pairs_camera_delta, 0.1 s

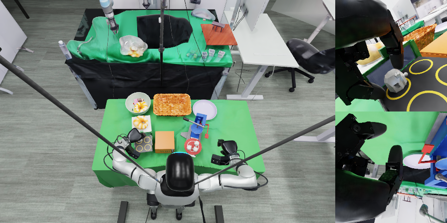R 331 232 1120, -8 29 95, -29 -92 25, 27, tips -3 70 125, 2 104 125, -40 49 63. L -198 188 1231, 2 25 97, -91 40 -9, 41, tips -14 -62 124, -14 -112 123, -51 -47 58. Camera 1265, 1 -53 -85

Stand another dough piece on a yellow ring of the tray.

R: position x=+0 y=+0 z=+0 grip=+5 thumb thumb_x=+0 thumb_y=+0 thumb_z=+0 index index_x=+0 index_y=-1 index_z=+0 | L: position x=+0 y=+0 z=+0 rotation rx=+0.0 ry=+0.0 rz=-0.2 grip=+7 thumb thumb_x=+0 thumb_y=+0 thumb_z=+0 index index_x=+0 index_y=+0 index_z=+0
